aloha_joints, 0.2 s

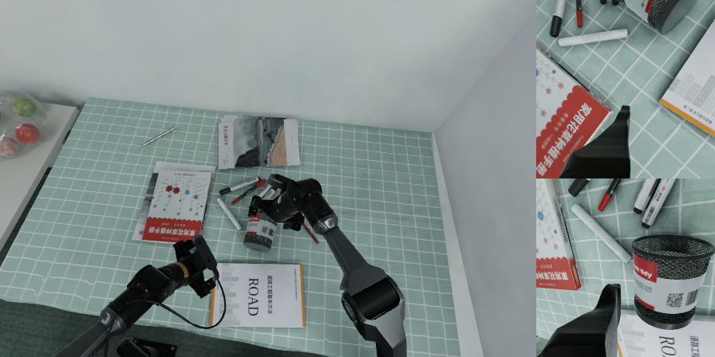R joints 34 122 -112 18 70 34, 384 20 115, 4 35 -93, -11 -93 -36, 99. L joints -27 65 -37 0 35 28, 242 171 114, 44 -27 -86, -77 -61 -20, 81. Camera 59 8 962, 47 3 -88, 11 -99 2
[-0.468, 1.135, -0.654, 0.006, 0.615, 0.486, 0.81, 0.589, 2.123, -1.953, 0.316, 1.214, 0.590, 1.00]

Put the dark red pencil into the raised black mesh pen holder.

[-0.468, 1.135, -0.654, 0.006, 0.615, 0.486, 0.81, 0.588, 2.123, -1.945, 0.320, 1.211, 0.583, 1.00]
